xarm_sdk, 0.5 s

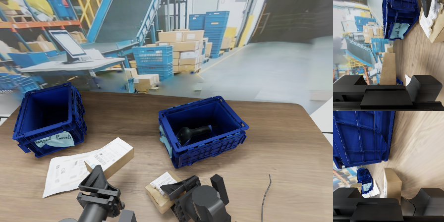R 265 -4 54, 70 45 -56, -46 -31 -83, 54. L 292 188 160, 98 -15 -15, -15 1 -99, 39. Camera 100 -10 607, 70 1 -71, 1 -100 -1
right.set_servo_cartesian([265.4, -4.1, 53.6, -124.0, -0.4, -56.8])
right.set_gripper_position(623)
left.set_servo_cartesian([291.9, 187.9, 159.7, -98.9, -0.6, -98.5])
left.set_gripper_position(449)

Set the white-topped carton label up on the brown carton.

right.set_servo_cartesian([219.0, -37.2, 41.8, -129.8, -0.2, -57.4])
right.set_gripper_position(449)
left.set_servo_cartesian([289.0, 189.8, 156.3, -100.1, 0.5, -98.0])
left.set_gripper_position(0)
